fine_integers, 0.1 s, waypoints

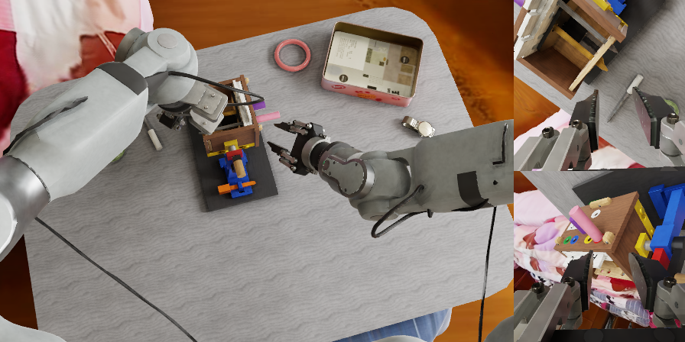R 514 -82 209, 66 37 -66, -73 55 -41, 34. L 581 69 246, 23 -3 -97, -67 72 -18, 29. Camera 106 63 1254, 31 -9 -95, -26 -97 0
51433,-8196,20870,-11915,19553,-355,3387,58075,6863,24589,-10888,27278,-1666,2871

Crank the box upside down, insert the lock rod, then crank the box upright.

50745,-7679,21265,-10908,20443,182,3398,58808,9011,22676,-9499,26793,-1109,2900
